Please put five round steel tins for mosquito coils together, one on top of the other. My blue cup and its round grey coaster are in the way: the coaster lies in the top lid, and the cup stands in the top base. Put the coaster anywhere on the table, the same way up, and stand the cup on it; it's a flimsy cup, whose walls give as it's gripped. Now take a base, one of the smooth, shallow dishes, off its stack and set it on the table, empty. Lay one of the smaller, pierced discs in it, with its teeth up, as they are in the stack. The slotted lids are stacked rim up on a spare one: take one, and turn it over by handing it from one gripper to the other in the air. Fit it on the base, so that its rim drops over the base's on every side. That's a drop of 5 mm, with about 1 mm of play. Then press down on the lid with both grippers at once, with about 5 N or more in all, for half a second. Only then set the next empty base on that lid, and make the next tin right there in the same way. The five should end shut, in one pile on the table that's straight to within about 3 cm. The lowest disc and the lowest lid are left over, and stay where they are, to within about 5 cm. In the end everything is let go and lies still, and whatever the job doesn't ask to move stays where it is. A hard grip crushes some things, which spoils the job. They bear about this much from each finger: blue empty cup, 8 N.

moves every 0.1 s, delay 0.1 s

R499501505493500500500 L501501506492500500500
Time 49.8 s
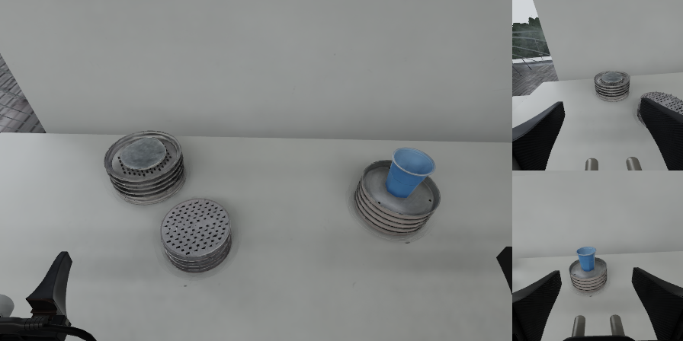C545 R582575288497509600600503503092 L433581289496514599600505503092

R498501510485499499500 L502503511485500499500
R498499515480499498500 L503503517479500499500
R497492518481499498500 L504502521477501499500
R497490520481499498500 L506504525477502499500
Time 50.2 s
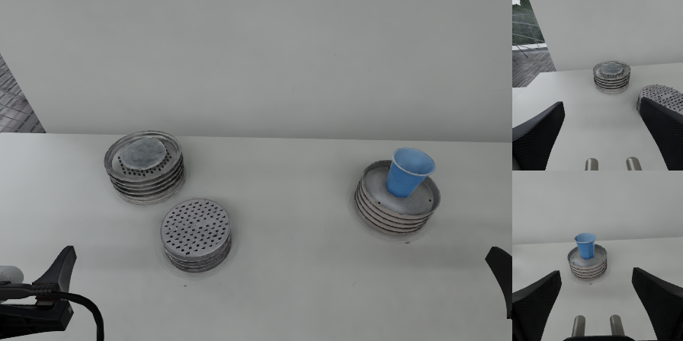C545 R581578292496531595600503503092 L433582293496533594600505503092

R496491522481498498500 L507505528477502499500
R496492524480498498500 L508506531476502499500
R496492526480498497500 L508507534476502499500
R496493528481498498500 L508507538477502500500
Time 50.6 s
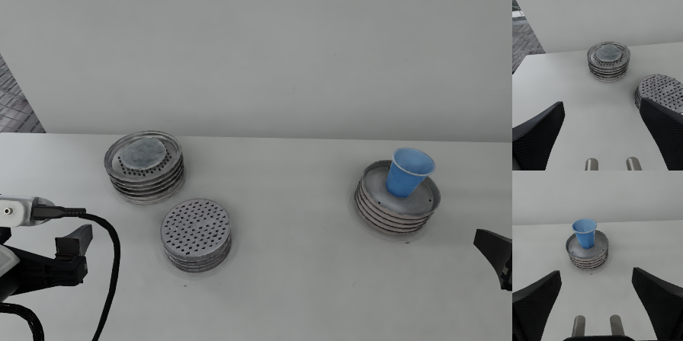C545 R580578300495556583600502504092 L435583304498559581600505499092

R495493528482498498500 L509508540478503500500
R497493521487499498500 L508506530483503500500
R497493519488499498500 L509506529485503500500
R497493520488499498500 L510506532485502499500
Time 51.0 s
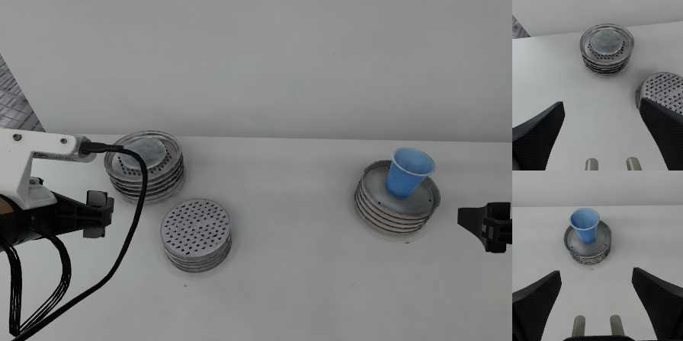C545 R579579307495570571600502505092 L437586316499574567600505496092

R497493522488499498500 L511505535485502499500
R497492524488499498500 L511505536486502499500
R497493524487499498500 L511504536487502499500
R498492524487499498500 L511503536487502499500
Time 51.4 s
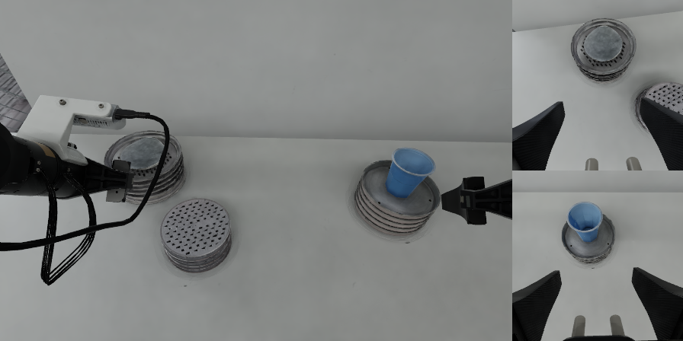C545 R577580315495580560600502506092 L440588328500582557600504494092

R497491525486499498500 L512501536489502499500
R497491526486498498500 L512500535490503499500
R496491524487498498500 L512498531491503499500
R497490515491498498500 L509495518494502499500
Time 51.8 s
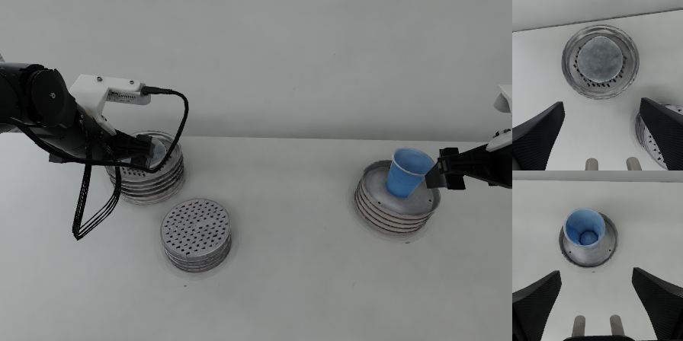C545 R576581326496590544600501507092 L443592345501588547600503492092

R498489511492499498500 L509493513495502499500
R498487509493499499500 L508490510496502499500
R499486509494499499500 L508489510497502499500
R499485506495499499500 L508488507498502499500
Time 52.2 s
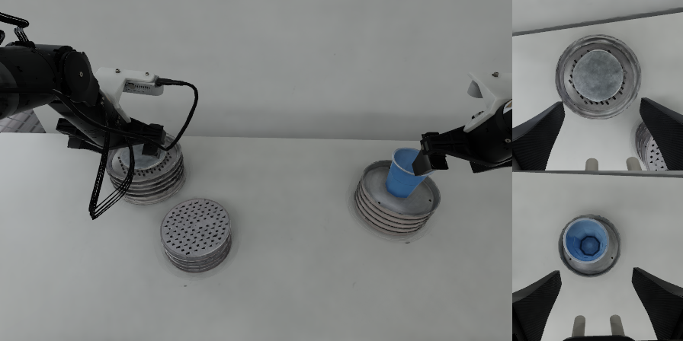C545 R575582332496593537600501507092 L444594351501590543600503491092

R499485503496499499500 L507486503
R500484500497499499500 L507485501498502499500
R500483499497499499500 L507484499
R500483498497499499500 L507484499
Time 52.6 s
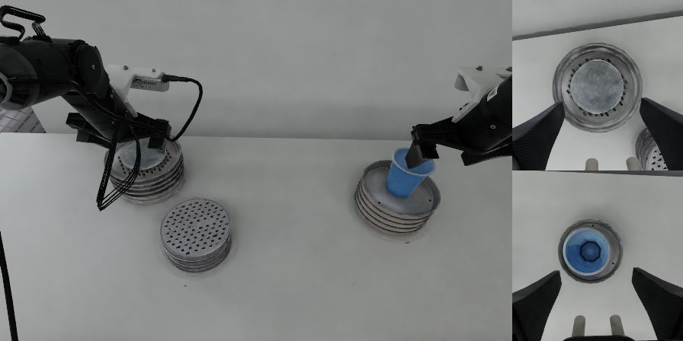C545 R574583336497594533600501507092 L444595355502591542600502491092

R500482497497499499500 L507483498
R500482496 L506482498499501498500
R501481494 L505482495
R502481491 L505481492
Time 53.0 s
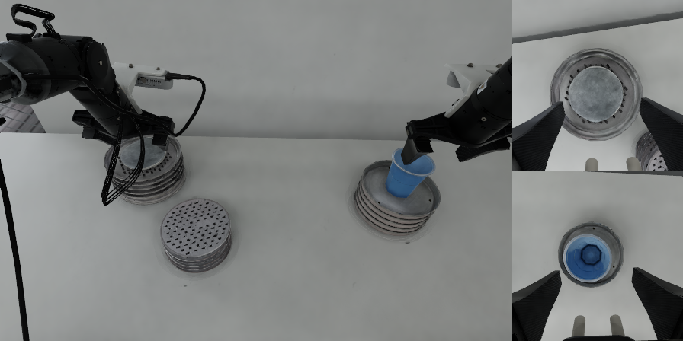C545 R574584339497595530600501508092 L445596358502591541600502491092

R502480490 L504481490
R502480489 L504480490
R502480489 L504480490
R502480489 L504480490
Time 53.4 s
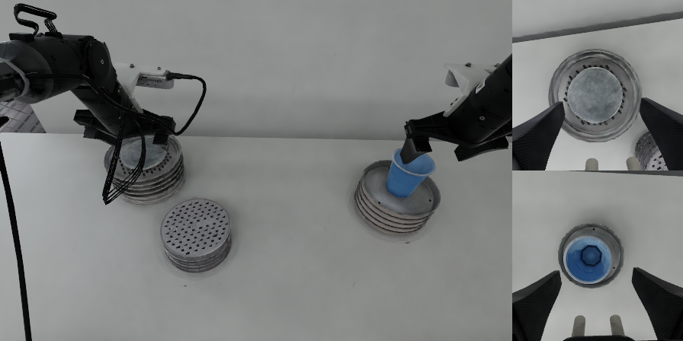C545 R574583338497596529600501508092 L445596357502592539600501491092

R502482490 L503481492
R501486493 L503485495
R501493496 L502492497
R501498499 L501498499
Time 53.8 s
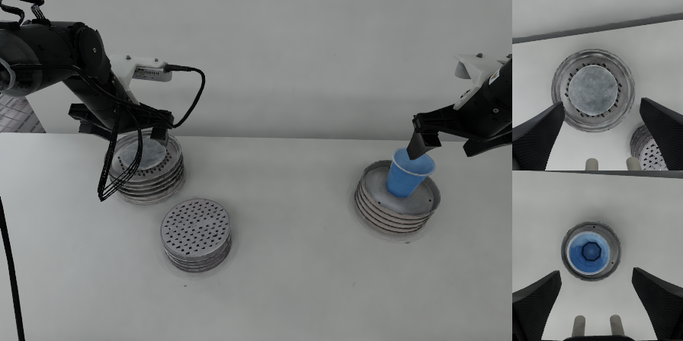C545 R574579336497595530600501508092 L446591355503591541599501490092

hold
hold
hold
L497512502495500501500
L493522505491499501500
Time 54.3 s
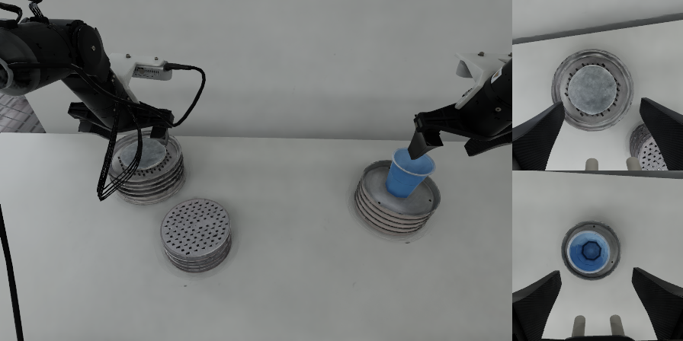C545 R574579336497595530600501508092 L446591355503591540599501490092

L490531507487498501500
L488535506486497501500
L489527504489497501500
L492522502494498501500
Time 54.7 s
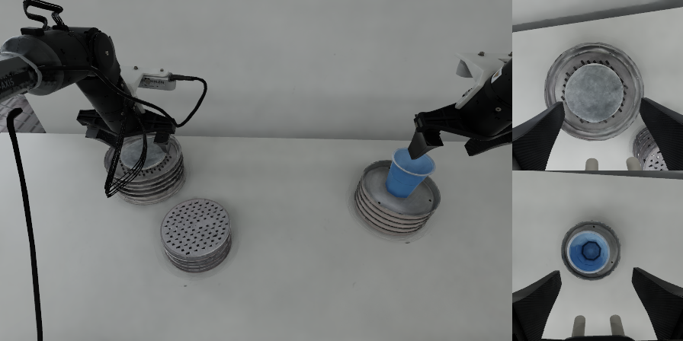C545 R574578336497595530600501508092 L445601358502596528600500491092

L495518501497499501500
L495514500
L496511504
L496509506
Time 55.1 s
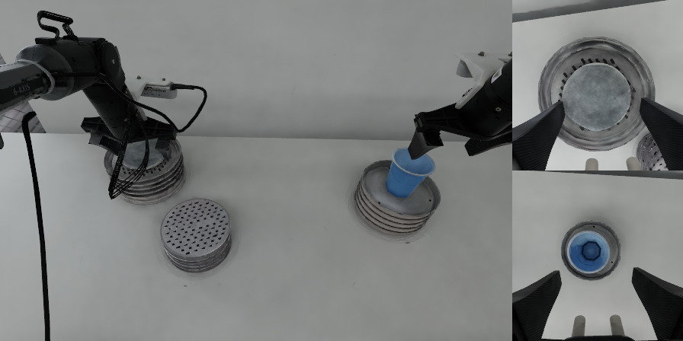C545 R574578336497595530600500508092 L444604359502596526600500491092

L496507507
L496504508
L496503508
L497503508
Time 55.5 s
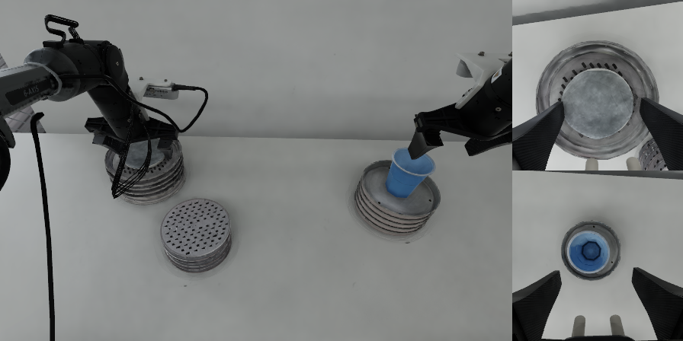C545 R574578336497595530600500508092 L445605362502596527600500491092

L496503504
L496504500
L496504497
L496504497
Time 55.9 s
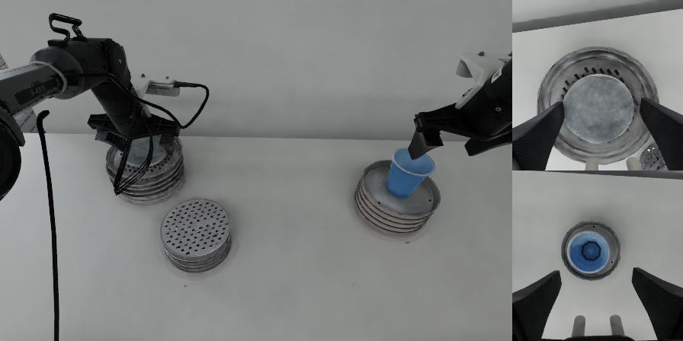C545 R574579336497595530600500508092 L445605364502596528600500491092

L496504497
L496503497
L496503497
L496503497
L497503498
L497503498
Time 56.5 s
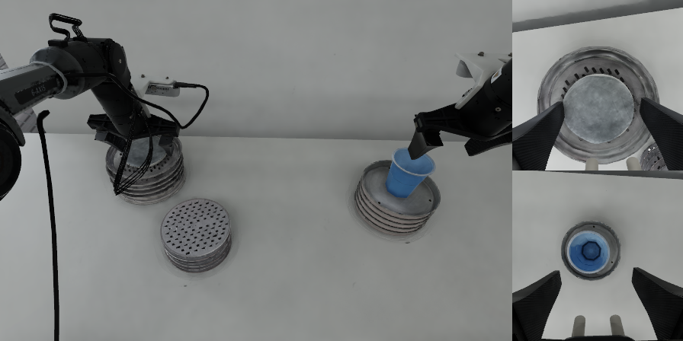C545 R574579336497595530600500508092 L444605363502596527600501491092

L498502498
L498502498
L499502499
L499502499
L499502499
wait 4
L497493491500499500500
L494485484
L495493487
L498498495
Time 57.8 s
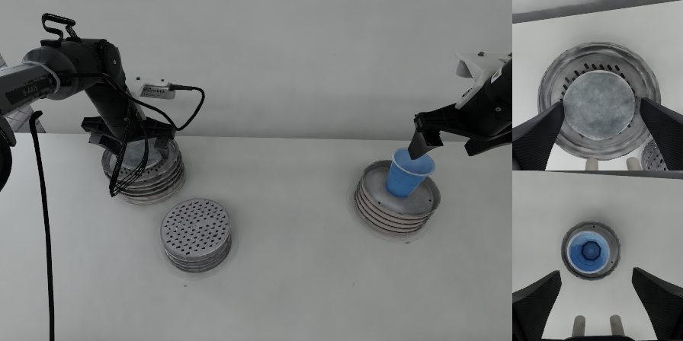C545 R574579336497595530600500508092 L442606359501597523600501493092

L503498502503500499500
L505495509504500499500
L505495512504500499500
L505496514504500499500
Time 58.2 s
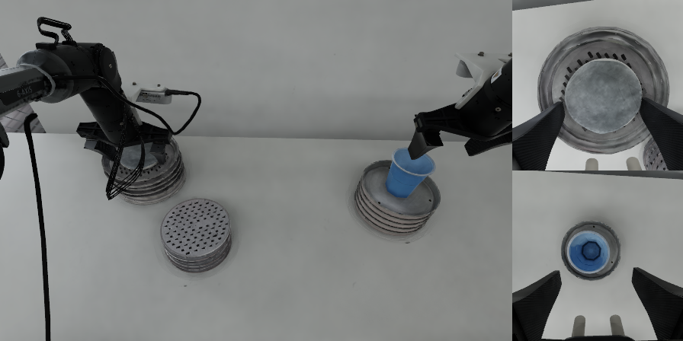C545 R574579336497595530600500508092 L441607359501597523600501493092

L505496515504501500500
L505496515504501500500
L506496515503501500500
L505496511
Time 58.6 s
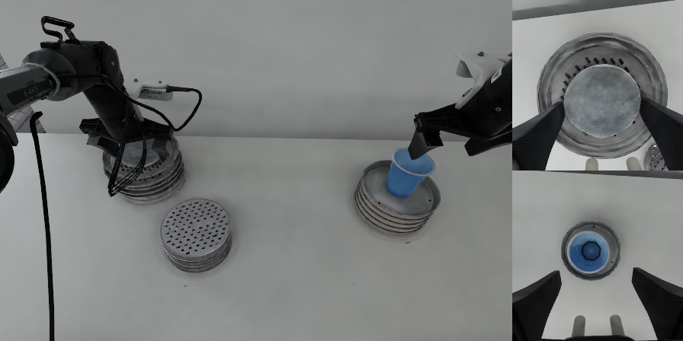C545 R574579336497595530600500508092 L441607362501597524600501493092

L505496507
L505496505
L506496505
L505497505
L505496505
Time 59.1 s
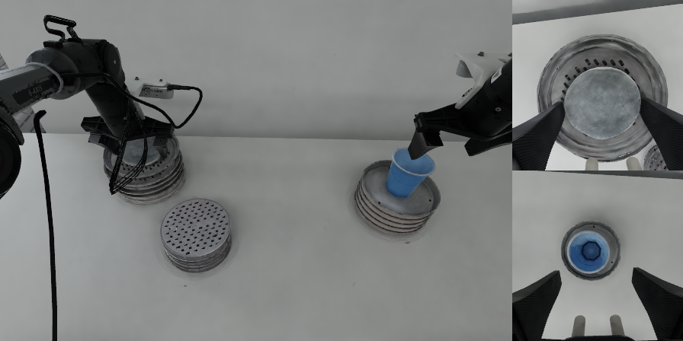C545 R574579336497595530600500508092 L441607363501597524600501493092

L504497504
L503497504
L503497503
L503497503
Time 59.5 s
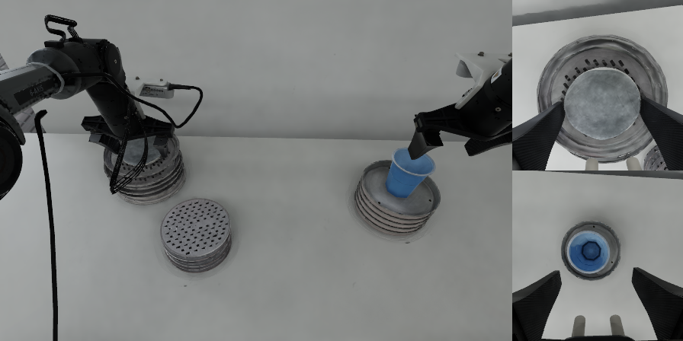C545 R574579336497595530600500508092 L441607363500597525600501493092

L502498502
L501498502
L500498501
L500498501
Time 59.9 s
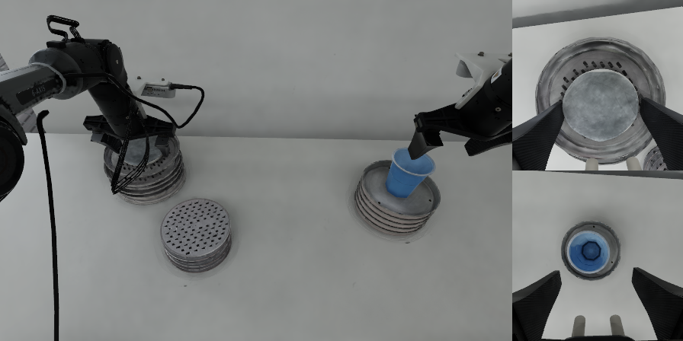C545 R574579336497595530600500508092 L442607364501597525600501493092

L500498501
hold
hold
hold
hold
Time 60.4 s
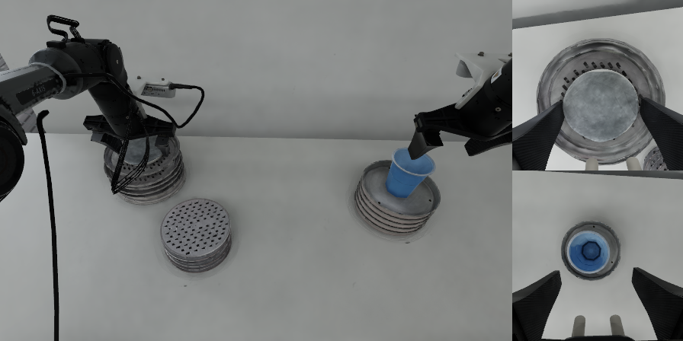C545 R574579336497595530600500508092 L442607364501597526600501493092

L500499500500500499460
L500499500500500499460
L500499500500500500460
L500499500500499500460
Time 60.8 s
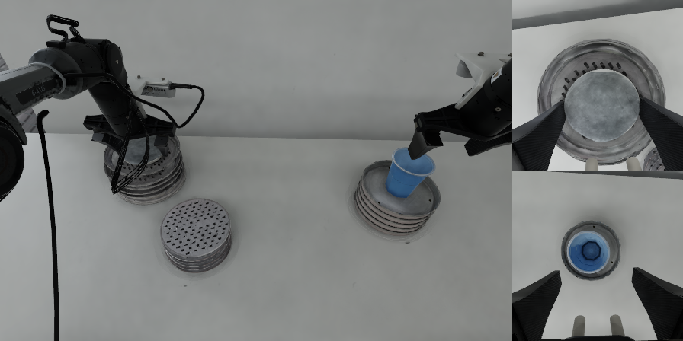C545 R574579336497595530600500508092 L442606364501597526600501493088

L500499500500499499460
hold
hold
L501493499
L501486499
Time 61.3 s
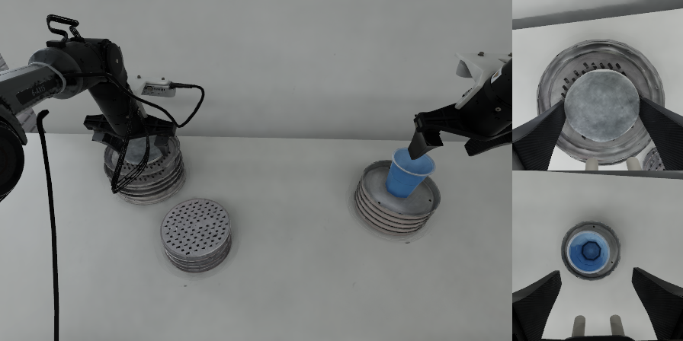C545 R574579336497595530600500508092 L442606364501596526600501493088

L504482484498501500490
L507481470496502500490
L507485469496502500490
L510493464497503500490
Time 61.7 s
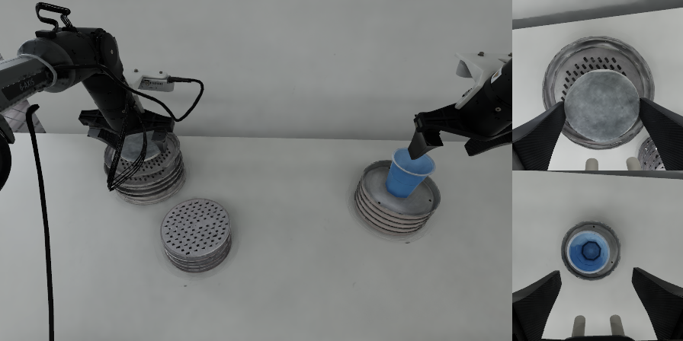C545 R574579336497595530600500508092 L443600359501597525600501492088

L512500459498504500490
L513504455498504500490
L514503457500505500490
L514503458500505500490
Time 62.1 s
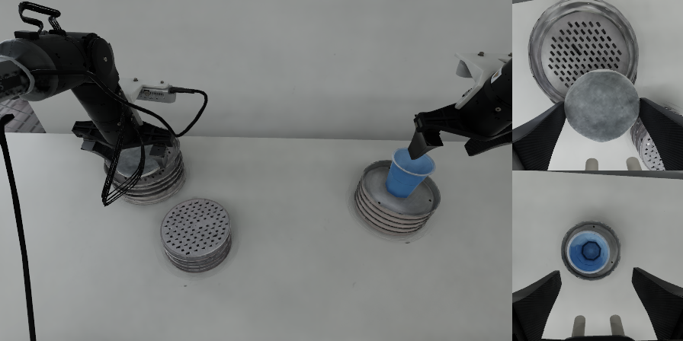C545 R574579336497595530600500508092 L447599344502597524599501487061

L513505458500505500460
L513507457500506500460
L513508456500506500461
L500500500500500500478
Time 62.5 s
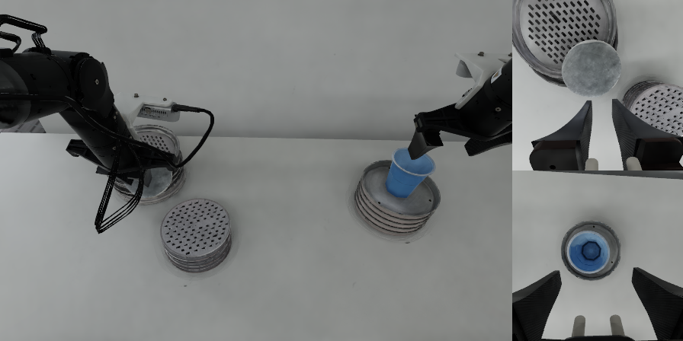C545 R574579336497595530600500508092 L451598332504597525598501483004

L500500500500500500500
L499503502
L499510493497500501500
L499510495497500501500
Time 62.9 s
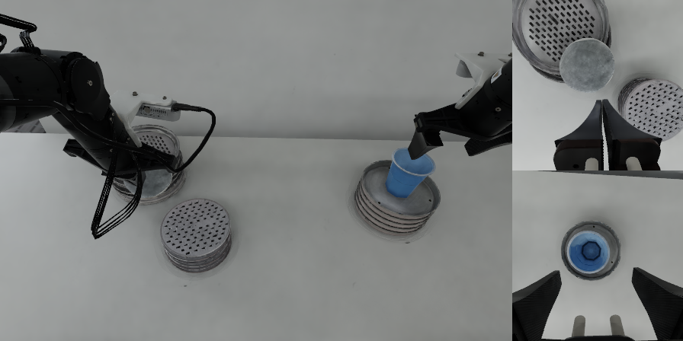C545 R574579336497595530600500508092 L451596333504596528598501483000

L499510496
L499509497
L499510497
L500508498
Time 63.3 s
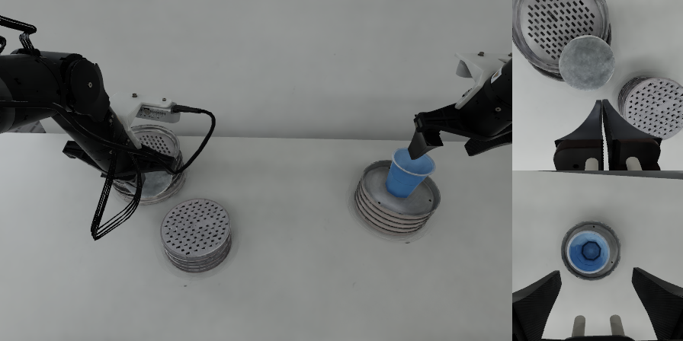C545 R574579336497595530600500508092 L451596332504596527598501483000

L500507498
L499505499
L499504500
L499502501
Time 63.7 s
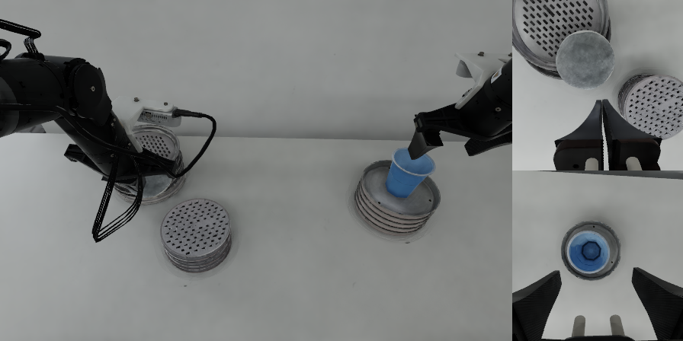C545 R574579336497595530600500508092 L451597331504597526598501482000

hold
hold
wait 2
L501504502501492500540
L502508504502484501540
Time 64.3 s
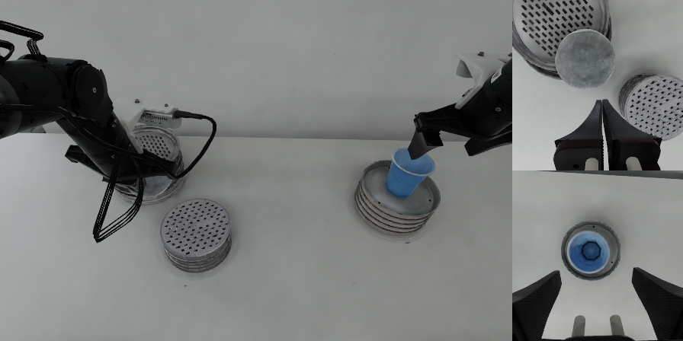C545 R574579336497595530600500508092 L451598332503597526599501484010

L502512505503478501540
L502515505503476501540
L502515505505476501540
L502514505506476501533
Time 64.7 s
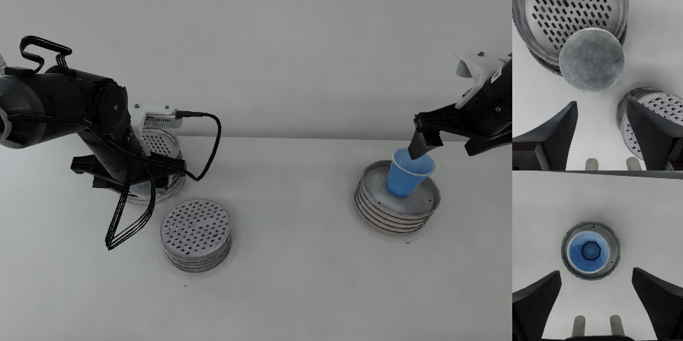C545 R574579336497595530600500508092 L452602333495596529600503509075

L502514506507476500516
L501514506508476499505
L499514507506483499500
L498513506504490500500
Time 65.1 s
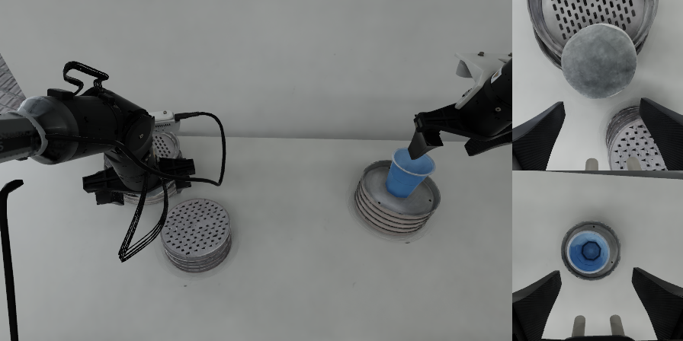C545 R574579336497595530600500508092 L453608335487593534593500536091

L497511505502497501500
L497506503
L497505502
L496505503
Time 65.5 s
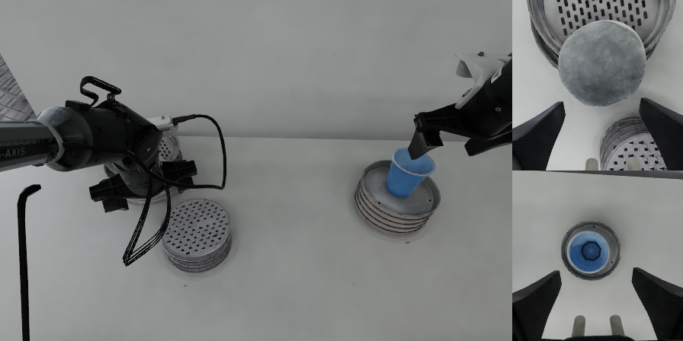C545 R574579336497595530600500508092 L453611336486593535592499539091

L496507503
L495507503
L495506502
L495503501
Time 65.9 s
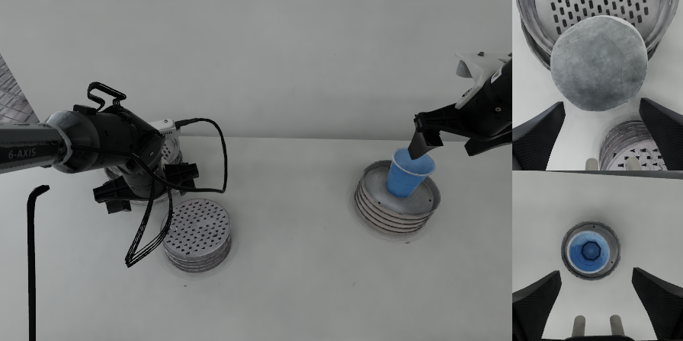C545 R574579336497595530600500508092 L453613337487593535593499538091

L495500500
L495499500
L495498500
L496498500
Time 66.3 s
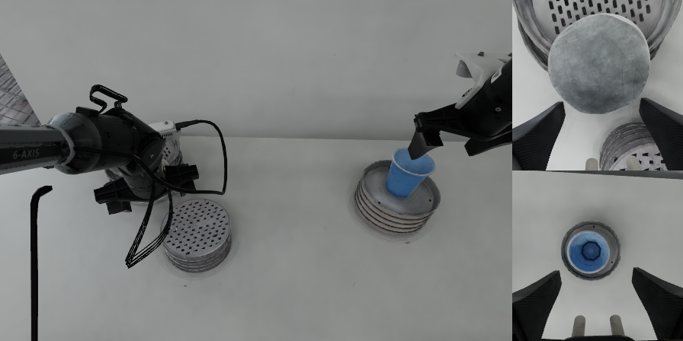C545 R574579336497595530600500508092 L453614338486593535593500538091

L497499499
hold
hold
hold
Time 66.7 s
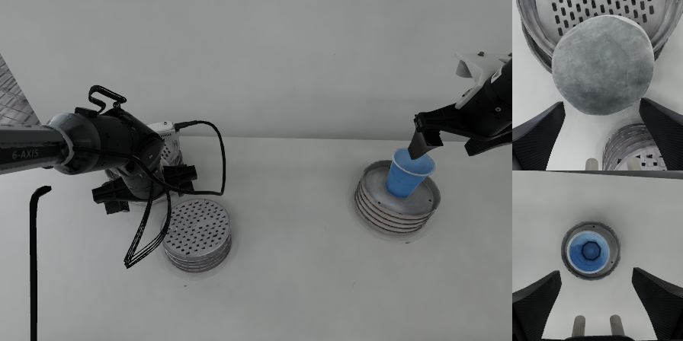C545 R574579336497595530600500508092 L452614338485593535593501537091

hold
L499493504502499501500
L498486509503499501500
L497483514503499501500
L496482517
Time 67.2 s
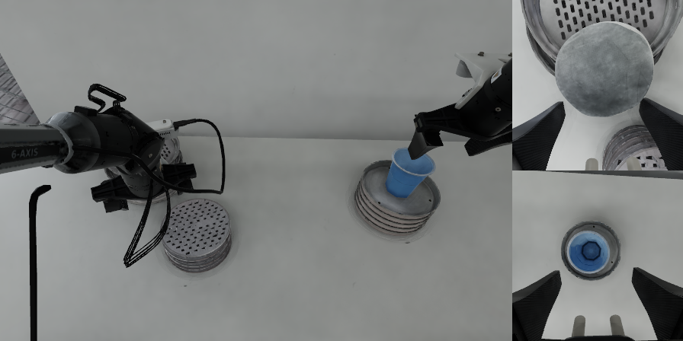C545 R574579336497595530600500508092 L452612339484592536592500539091

L496486515
L496491512
L498496509
L499498506
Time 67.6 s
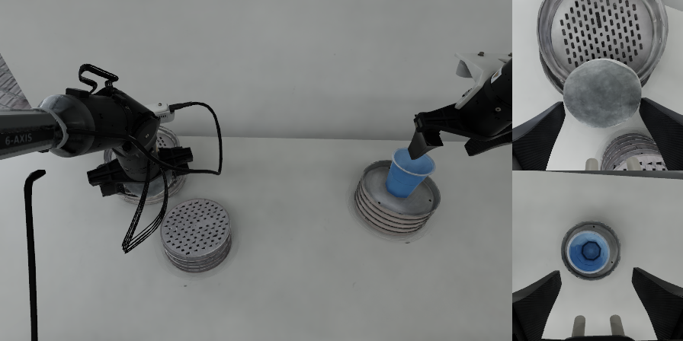C545 R574579336497595530600500508092 L450608344484591538592500539091

L499499507
L499499508
L498500510
L499500507
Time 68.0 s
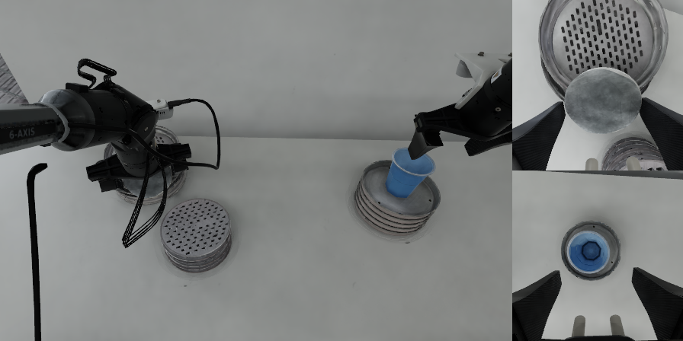C545 R574579336497595530600500508092 L449608346484591538592500539091

L501500505
L502499502
L502499502
L502499502
L502499502
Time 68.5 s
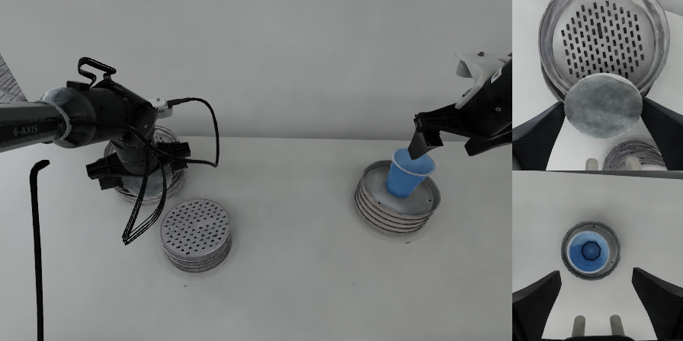C545 R574579336497595530600500508092 L449608346484591537592500539091

L502499502
hold
hold
hold
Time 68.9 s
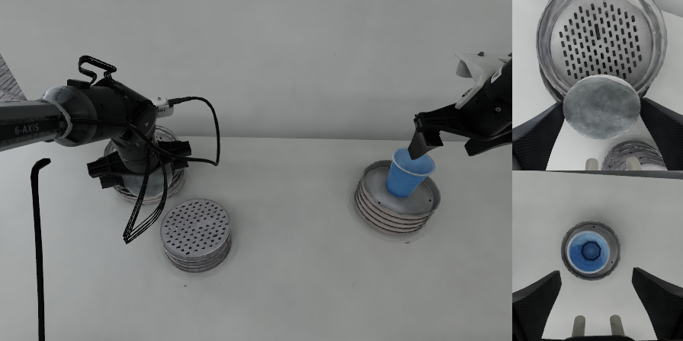C545 R574579336497595530600500508092 L449608347484591537592500539091

hold
L500500500501500501492
L500500500501500501492
L500500500501500500485
L499500500500500500492
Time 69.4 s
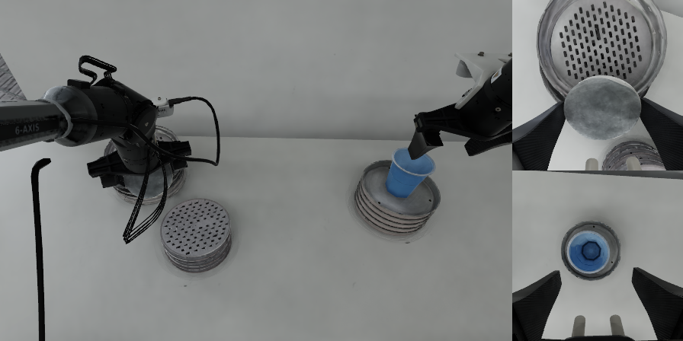C545 R574579336497595530600500508092 L449608347484591537592501539088

L500500500500500500492
L500500500501500500492
hold
L500493500
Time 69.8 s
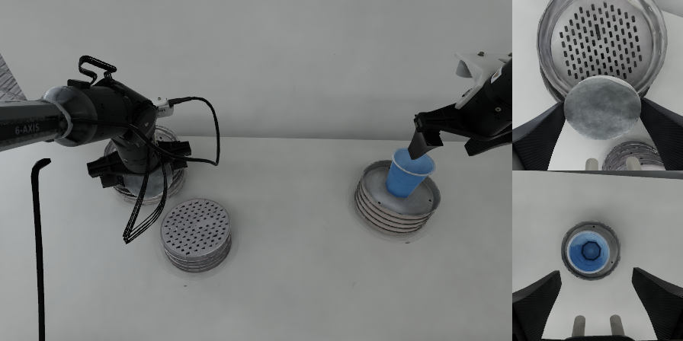C545 R574579336497595530600500508092 L449608347484591537592501539088

L500486500
L503475485499505500490
L507464470498509500490
L511470459497514501490
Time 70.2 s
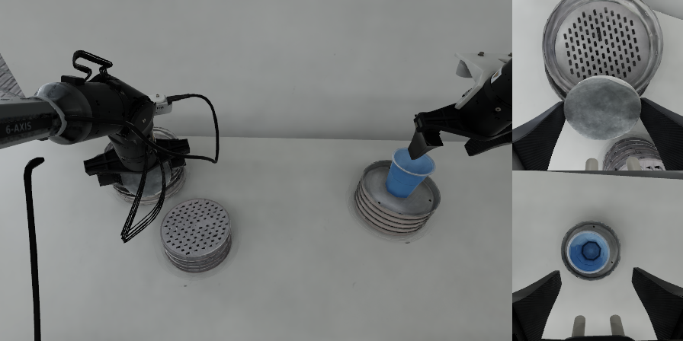C545 R574579336497595530600500508092 L449602344485591538593501536088

L513484454496516501490
L512496457495515501490
L512501457494516501490
L513501457495518501490
